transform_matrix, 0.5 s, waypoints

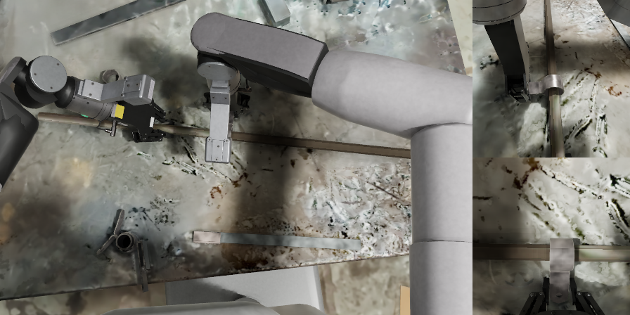R 453 -21 19, 1 0 -100, 22 98 0, 25. L 432 106 17, -15 -65 -75, -98 22 0, 20. Camera 139 -37 873, 24 1 -97, -10 -99 -4
right matrix: -0.975 0.220 0.008 0.453 0.220 0.975 -0.002 -0.021 -0.009 -0.001 -1.000 0.019; gripper: 0.025
left matrix: -0.162 -0.976 -0.147 0.432 -0.728 0.219 -0.650 0.106 0.666 0.002 -0.746 0.017; gripper: 0.020

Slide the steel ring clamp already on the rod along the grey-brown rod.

right matrix: -0.976 0.216 0.015 0.449 0.217 0.974 0.066 -0.032 -0.001 0.068 -0.998 0.033; gripper: 0.000
left matrix: -0.172 -0.976 -0.135 0.432 -0.774 0.218 -0.594 0.104 0.609 0.002 -0.793 0.047; gripper: 0.000
